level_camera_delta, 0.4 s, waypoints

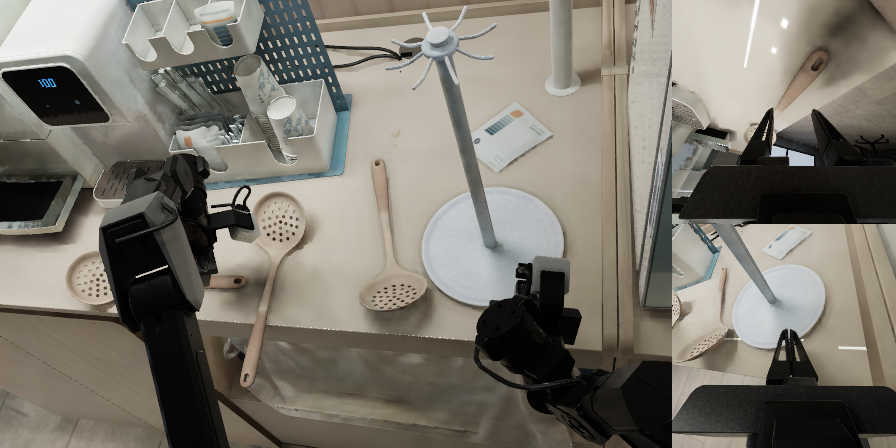R 18 818 429, -4 46 89, 95 29 -11, 0. L -473 817 545, -35 94 4, 26 14 -95, 47. Camera 871, -24 79 57, 96 29 0

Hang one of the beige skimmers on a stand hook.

R499497500 L503512499483547501501
